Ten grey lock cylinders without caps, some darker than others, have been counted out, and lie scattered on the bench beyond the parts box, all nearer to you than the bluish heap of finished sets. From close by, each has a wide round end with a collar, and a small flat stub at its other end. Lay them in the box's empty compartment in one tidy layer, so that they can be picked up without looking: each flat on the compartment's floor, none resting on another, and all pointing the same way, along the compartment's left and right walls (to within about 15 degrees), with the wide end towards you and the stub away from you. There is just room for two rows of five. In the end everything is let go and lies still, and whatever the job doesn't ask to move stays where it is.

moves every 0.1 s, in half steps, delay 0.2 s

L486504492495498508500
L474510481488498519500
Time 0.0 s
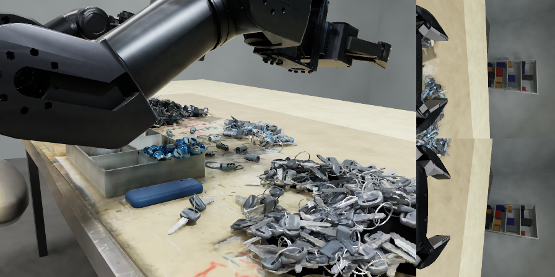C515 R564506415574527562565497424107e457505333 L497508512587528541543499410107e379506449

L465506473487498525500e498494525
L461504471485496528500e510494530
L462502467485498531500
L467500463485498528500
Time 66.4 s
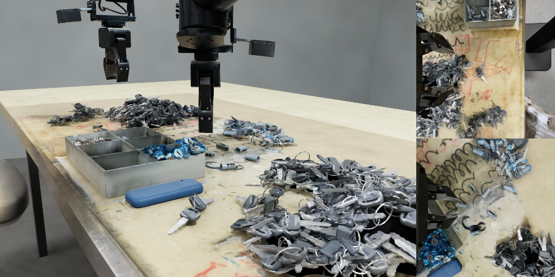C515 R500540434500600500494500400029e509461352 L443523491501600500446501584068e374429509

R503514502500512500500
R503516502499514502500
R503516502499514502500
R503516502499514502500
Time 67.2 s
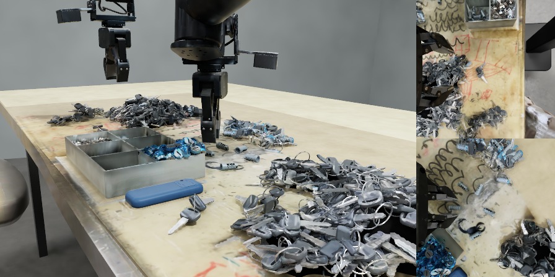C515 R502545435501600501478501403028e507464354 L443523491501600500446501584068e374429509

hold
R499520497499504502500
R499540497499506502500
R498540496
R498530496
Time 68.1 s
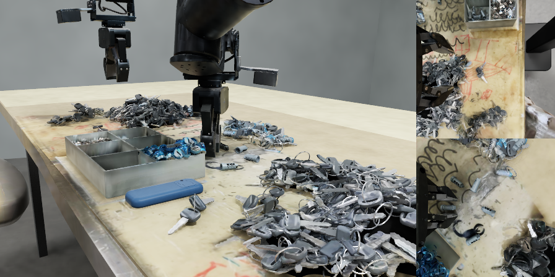C515 R502552435500600501475501403028e505468355 L443523491501600500446501584068e374429509

R498502499500500500484
R499502497500500500489
R499502497500500500489
R499502497500500500489
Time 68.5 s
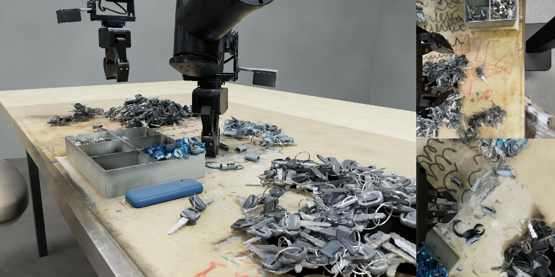C515 R501552435500600500475500403012e505467355 L443523491501600500446501584068e374429509

R501482498
R501462498
R503448502508486503490
R502446504513472506490
R497452498513470506490
R487456499516472505490
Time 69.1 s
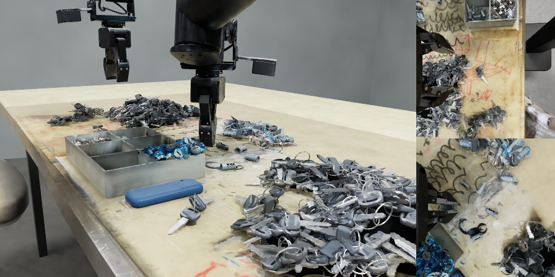C515 R500546435497600503483503401012e507465352 L443523491501600500446501584068e374429509

R473468497516472505490e507496462
R467478496517470503490e502502466
R457492494516470505490
R456498491516470505490
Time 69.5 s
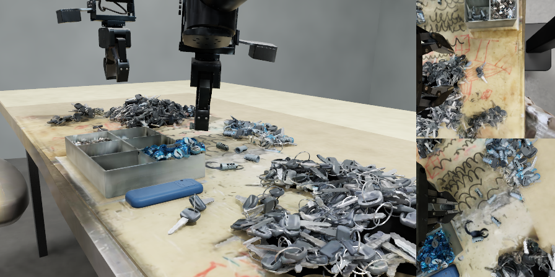C515 R495538435492599513505514401012e510462345 L443523491501600500446501584068e374429509

R456500491517470503490
R455502489516472501490
R475502491509484501490
R476504492506486501490
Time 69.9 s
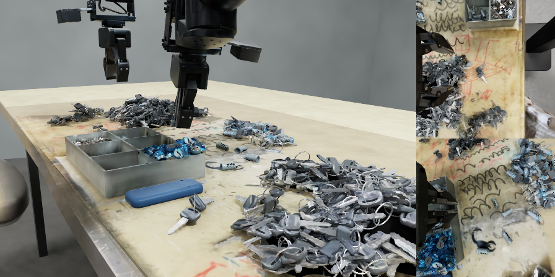C515 R486537435485596524527527407012e510462340 L443523491501600500446501584068e374429509

R474504496512482500490
R472504492510482499490e495510485
R485504493504492500490e495510490
R486502496504494500490
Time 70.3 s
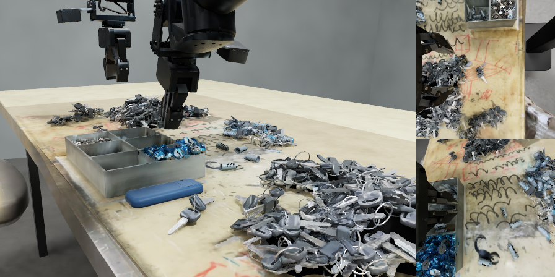C515 R480537434482594529539534414012e510462338 L443523491501600500446501584068e374429509

R487502499507490500490
R483504497506490501490
R487506494504492500490
R487506494506492499490
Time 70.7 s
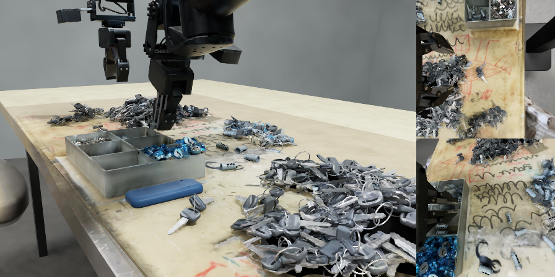C515 R477538433479592532545538419012e509463337 L443523491501600500446501584068e374429509

R486506496506490499490
R490504496503494499490
hold
hold
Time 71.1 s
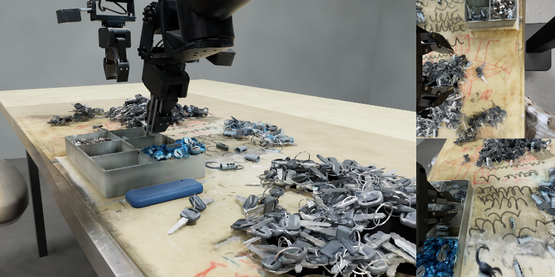C515 R474539433478591534549541423012e509463336 L443523491501600500446501584068e374429509

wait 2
R501518498
R502532497
R501540498
R501538503
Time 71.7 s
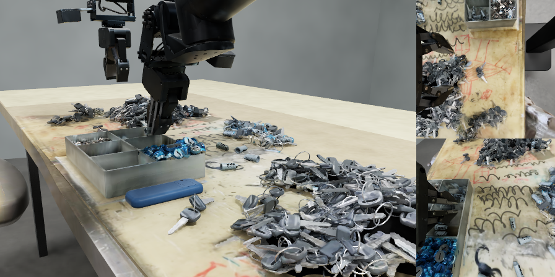C515 R475541433479591535549541423012e509464336 L443523491501600500446501584068e374429509

R501534503
R501532503
R501526503
R499518502
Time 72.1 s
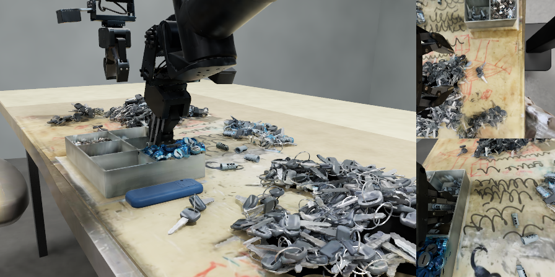C515 R475548433479591535549541423012e508466338 L443523491501600500446501584068e374429509

R497508501499500502514
R497504501
hold
R499500502500500500492
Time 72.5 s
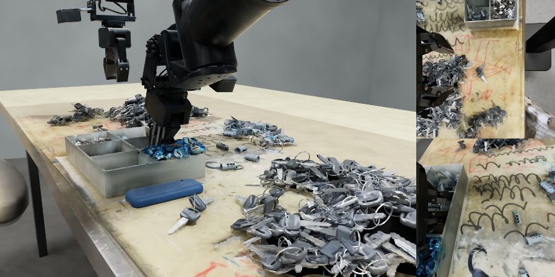C515 R475551433478591534549541423017e507468339 L443523491501600500446501584068e374429509

R500500500500500500490
R500500500500500500493
hold
hold
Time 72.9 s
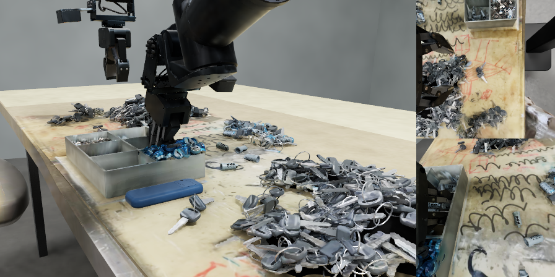C515 R475551434478591535549541423016e507468339 L443523491501600500446501584068e374429509

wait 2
R501492498
R501480498
R500450493
R499424490
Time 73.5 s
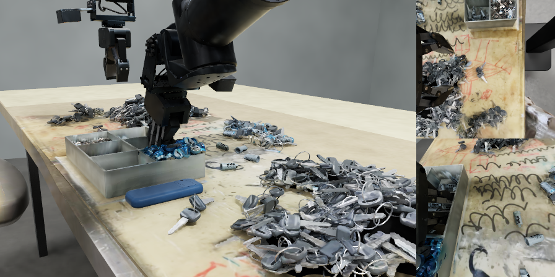C515 R475550433478592534549540423015e507467338 L443523491501600500446501584068e374429509

R530438486495504497500e508482472
R558462482488508493500e506484483
R559476485487510494500
R561484482485510493506
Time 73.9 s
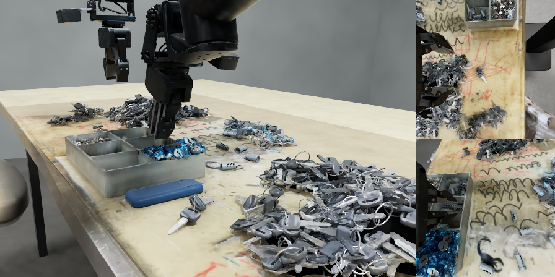C515 R478540429480593530548536420015e509464334 L443523491501600500446501584068e374429509

R571488481485512490506
R572490479485512490505
R571492481486512492509
R569496480486512492508
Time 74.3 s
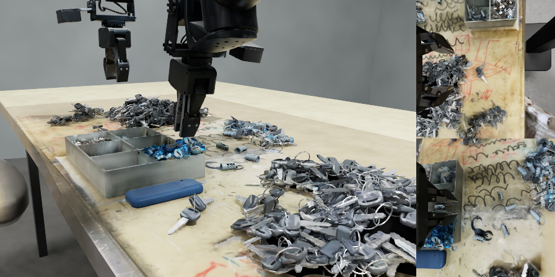C515 R490538423487597519543523413019e510460333 L443523491501600500446501584068e374429509

R564496481486510492505
R542496489493506493500
R529508495494506494500
R526518493492506495500
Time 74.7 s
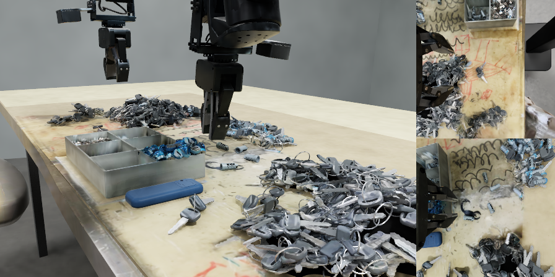C515 R503538418493599509538511408027e512458333 L443523491501600500446501584068e374429509

R521518497493504496500
R514514500496504495500
R513512499
R508510498497502498500
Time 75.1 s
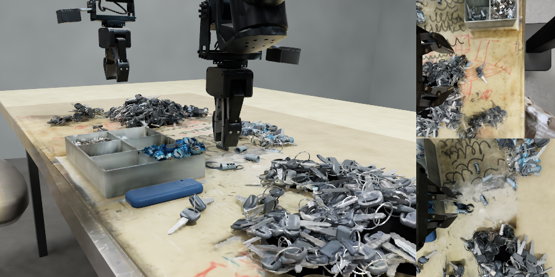C515 R508542417497600504534505406027e512458335 L443523491501600500446501584068e374429509

R508510498
R506508501498502499500
R507508500497502498500
R506508501
